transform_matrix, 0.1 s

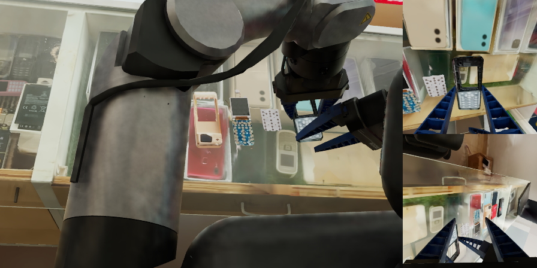R 319 -98 74, 0 67 -74, -1 74 67, 60. L 401 -118 31, 0 -20 -98, 0 -98 20, 47. Camera -14 188 690, 49 -14 -86, -7 -99 12
right matrix: -1.000 -0.010 0.002 0.319 -0.006 0.741 0.672 -0.098 -0.008 0.672 -0.741 0.074; gripper: 0.060
left matrix: 1.000 -0.002 -0.001 0.401 -0.003 -0.979 -0.204 -0.118 0.000 0.204 -0.979 0.031; gripper: 0.047

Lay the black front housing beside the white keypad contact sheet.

right matrix: -1.000 -0.010 0.002 0.319 -0.006 0.741 0.671 -0.098 -0.008 0.671 -0.741 0.074
left matrix: 1.000 -0.003 0.000 0.401 -0.003 -0.980 -0.200 -0.118 0.001 0.200 -0.980 0.024; gripper: 0.036
